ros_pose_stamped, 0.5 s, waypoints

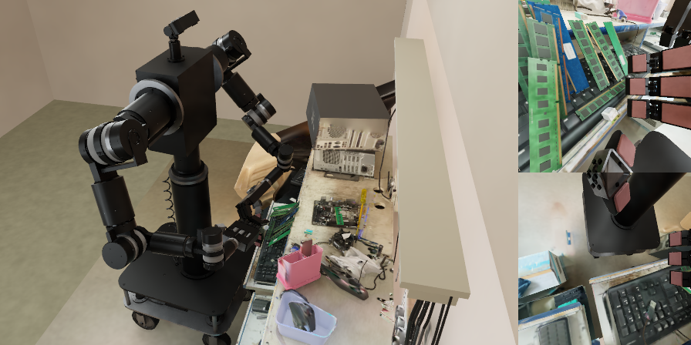R 296 -240 22, -77 51 -38, 63 52 -58, 100, tips -32 88 164, 24 193 213, 20 219 189, 21 238 158. L 317 53 -68, -35 -22 -91, -36 93 -8, 39, tips -21 -99 157, -31 -138 154, -38 -157 129, -37 -176 103. Camera 864 -1477 1323, -28 78 -56, 94 34 0
right_pose: {position: {x: 0.2965, y: -0.2400, z: 0.0218}, orientation: {x: -0.490, y: -0.671, z: 0.023, w: 0.556}}
right_gripper: {position: 0.1000}
right_thumb: {thumb_x: -0.0322, thumb_y: 0.0878, thumb_z: 0.1645}
right_index: {index_x: 0.0238, index_y: 0.1930, index_z: 0.2133}
right_middle: {middle_x: 0.0204, middle_y: 0.2193, middle_z: 0.1893}
right_ring: {ring_x: 0.0205, ring_y: 0.2378, ring_z: 0.1582}
left_pose: {position: {x: 0.3166, y: 0.0535, z: -0.0675}, orientation: {x: 0.171, y: -0.962, z: 0.077, w: 0.196}}
left_gripper: {position: 0.0388}
left_thumb: {thumb_x: -0.0208, thumb_y: -0.0986, thumb_z: 0.1574}
left_index: {index_x: -0.0314, index_y: -0.1376, index_z: 0.1543}
left_middle: {middle_x: -0.0380, middle_y: -0.1570, middle_z: 0.1294}
left_ring: {ring_x: -0.0371, ring_y: -0.1758, ring_z: 0.1030}

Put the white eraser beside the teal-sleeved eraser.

right_pose: {position: {x: 0.2964, y: -0.2400, z: 0.0219}, orientation: {x: -0.490, y: -0.671, z: 0.023, w: 0.557}}
right_gripper: {position: 0.0996}
right_thumb: {thumb_x: -0.0315, thumb_y: 0.0884, thumb_z: 0.1639}
right_middle: {middle_x: 0.0209, middle_y: 0.2195, middle_z: 0.1895}
right_ring: {ring_x: 0.0211, ring_y: 0.2381, ring_z: 0.1584}
left_pose: {position: {x: 0.3388, y: 0.0460, z: -0.0835}, orientation: {x: 0.171, y: -0.962, z: 0.077, w: 0.198}}
left_gripper: {position: 0.0381}
left_thumb: {thumb_x: -0.0210, thumb_y: -0.0987, thumb_z: 0.1572}
left_index: {index_x: -0.0244, index_y: -0.1357, index_z: 0.1519}
left_middle: {middle_x: -0.0382, middle_y: -0.1564, middle_z: 0.1290}
left_ring: {ring_x: -0.0373, ring_y: -0.1752, ring_z: 0.1025}
